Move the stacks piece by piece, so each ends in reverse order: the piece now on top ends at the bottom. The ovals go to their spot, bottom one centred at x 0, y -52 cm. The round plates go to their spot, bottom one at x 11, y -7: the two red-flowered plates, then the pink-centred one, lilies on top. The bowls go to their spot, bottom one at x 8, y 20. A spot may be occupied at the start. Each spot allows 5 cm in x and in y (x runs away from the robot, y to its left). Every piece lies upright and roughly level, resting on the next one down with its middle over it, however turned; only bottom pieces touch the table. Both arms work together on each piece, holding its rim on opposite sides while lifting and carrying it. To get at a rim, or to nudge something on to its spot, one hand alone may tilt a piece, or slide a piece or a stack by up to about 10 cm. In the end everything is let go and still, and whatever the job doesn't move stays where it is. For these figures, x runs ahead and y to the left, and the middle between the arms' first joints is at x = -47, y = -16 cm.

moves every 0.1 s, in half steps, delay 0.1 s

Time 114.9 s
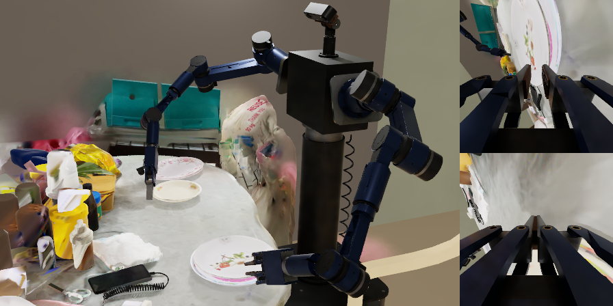C520 R425713696500576435500565576000 L512696552454549574513586451017

R523500505
R523500505
R525500506
R517500504
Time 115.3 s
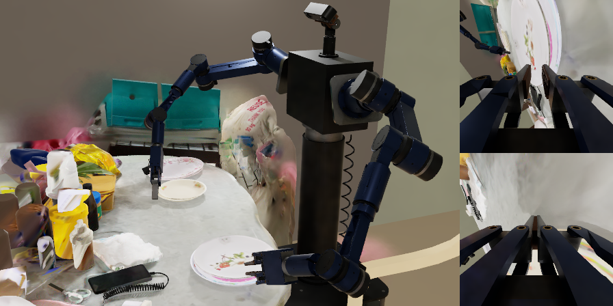C520 R430712697500576435500565576000 L512696552454549574513586451017

R508500501
R499496490
R491490481
R489486477
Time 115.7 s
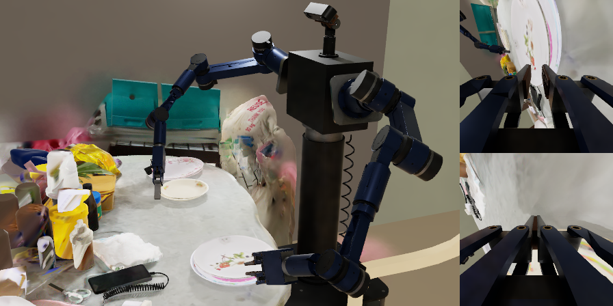C520 R431712697500577436500564577000 L512696552454549574513586451017

R493490483
R501492482494496501514
R507488477488494500507
R507488477488496498506
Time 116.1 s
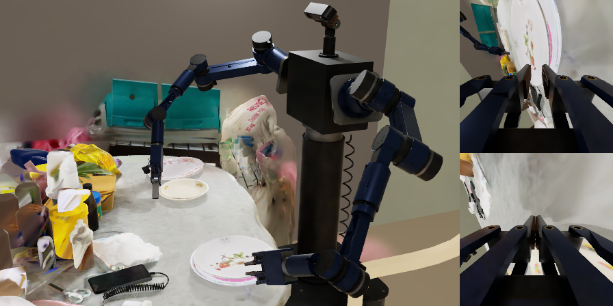C520 R431710693502574433498567574004 L512696552454549574513586451017

R507488477488496498500
R511488476488494500500
R513490478490496500500
R515490478491496497500
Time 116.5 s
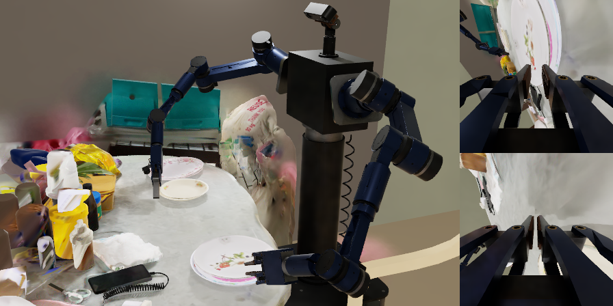C520 R432707688505568427496573568005 L512696552454549574513586451017

R513488476492496499500
R515490476492496499506
R517492477492496499506
R517492479492496499505
